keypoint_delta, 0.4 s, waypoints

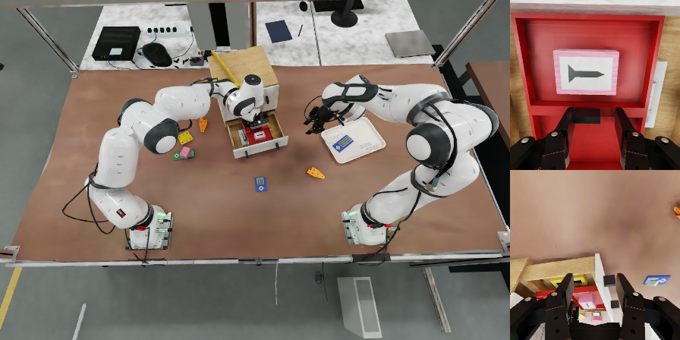R 247 1031 697, -50 86 -4, 8 0 -100, 54. L -17 1095 745, 1 100 1, -95 1 -30, 46. Camera 1192, -2 91 41, 100 2 0

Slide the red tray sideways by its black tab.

R500500500500500504500500495 L449499476501499500494501495
